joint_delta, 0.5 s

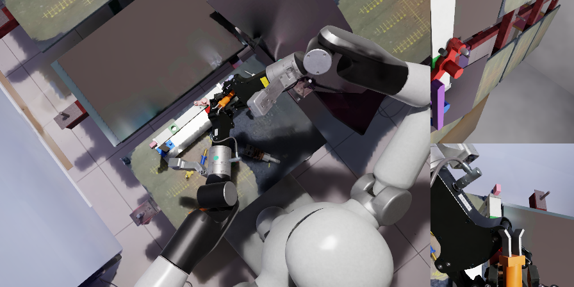R joints 134 55 -110 -93 68 20 55, 453 -74 397, 28 76 -58, 91 -3 40, 28. L joints -133 34 117 -120 101 -22 -21, 462 -67 350, 71 -64 -31, 58 27 77, 38. Camera 329 67 1302, 6 -5 -100, -63 -77 0

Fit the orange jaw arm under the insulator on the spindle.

R496512505490517494481472 L500500500500500500500462
